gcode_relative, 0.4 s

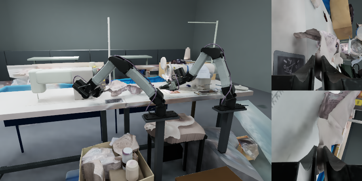R 368 93 74, 22 90 -38, 15 35 92, 9. L 365 564 90, 90 -43 -7, -8 -32 94, 9. Camera -827 626 438, 92 -25 -29, -26 -97 0

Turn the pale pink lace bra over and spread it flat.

T1 G91 G1 X-23.1 Y-6.4 Z-16.5 A-1.8 B0.3 C1.0 S0.0
T2 G91 G1 X-30.7 Y-6.4 Z-17.1 A0.0 B1.9 C4.9 S0.0
